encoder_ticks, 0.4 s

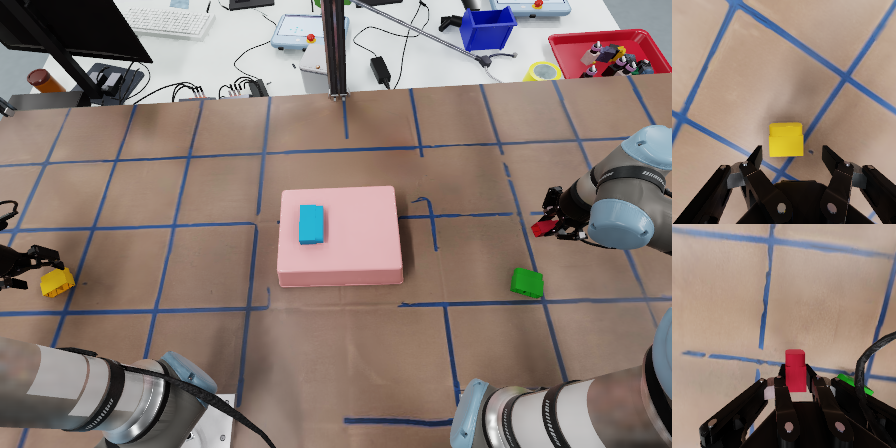R joints 59 -78 120 -133 -90 50, 482 -511 65, 0 0 -100, -99 -14 0, 30. L joints -32 -108 -113 -48 90 27, 392 757 57, 0 0 -100, 52 -85 0, 88. Camera 173 -25 802, 41 5 -91, -1 -100 -5
2716,1163,3413,533,1026,2621,30,1686,814,765,1499,3068,2355,88

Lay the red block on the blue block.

2716,1163,3413,533,1026,2621,0,1691,813,763,1501,3068,2358,88
